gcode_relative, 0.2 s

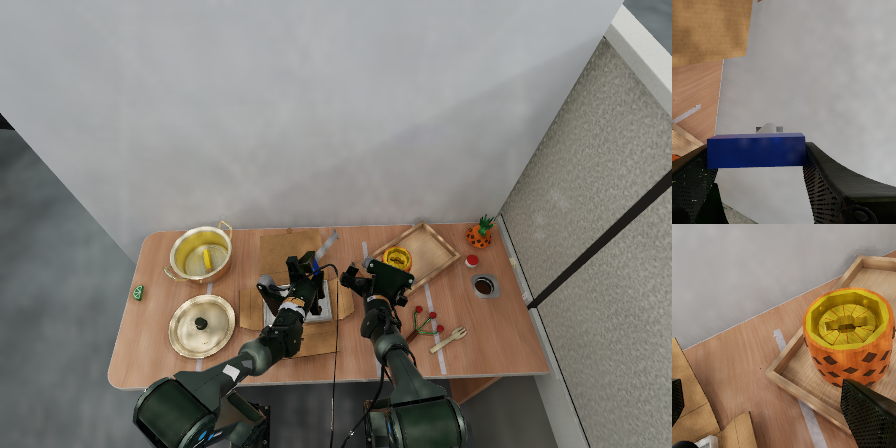R 317 -138 125, 83 0 -56, -24 -90 -35, 98. L 313 2 186, 92 -28 -29, 37 30 88, 56. Camera -122 -37 1001, 56 -2 -83, -3 -100 0

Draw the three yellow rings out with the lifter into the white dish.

T1 G91 G1 X-4.5 Y-15.0 Z-13.2 A-7.5 B-2.8 C0.9 S99.3
T2 G91 G1 X0.0 Y0.0 Z0.0 A0.0 B0.0 C0.0 S40.3
